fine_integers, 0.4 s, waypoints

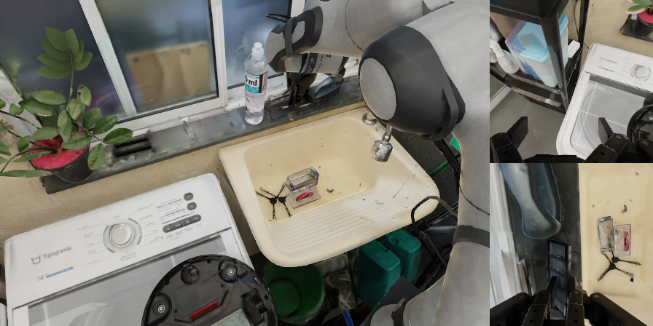R 600 -602 330, 13 -2 -99, -92 38 -12, 20. L 355 379 613, 52 -1 -86, -1 -100 1, 88. Camera 148 0 994, 46 -40 -79, -66 -75 0
59998,-60237,32976,-16918,25303,-1289,1967,35501,37927,61273,30170,-158,8426,8839

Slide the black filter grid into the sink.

55954,-57546,33866,-17446,25577,-1018,20,35499,37928,61273,30170,-158,8426,8840
